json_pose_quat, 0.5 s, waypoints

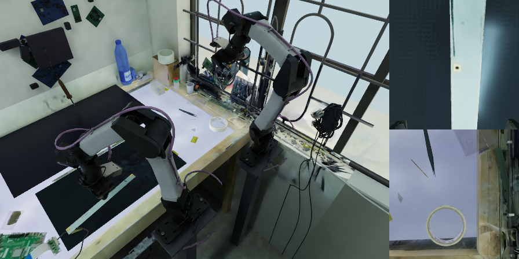R 277 -264 314, 46 0 -89, 2 -100 1, 90. L 270 380 65, 6 5 -100, -98 -17 -7, 54. Camera -330 493 856, 52 -51 -69, -70 -72 0
{"right": {"position": [0.277, -0.264, 0.314], "rotation": [0.001, 0.972, 0.009, 0.235], "gripper": 0.090}, "left": {"position": [0.270, 0.380, 0.065], "rotation": [0.039, -0.765, 0.643, -0.008], "gripper": 0.054}}

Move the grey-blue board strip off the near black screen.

{"left": {"position": [0.267, 0.377, 0.011], "rotation": [-0.001, -0.763, 0.646, 0.004], "gripper": 0.053}}
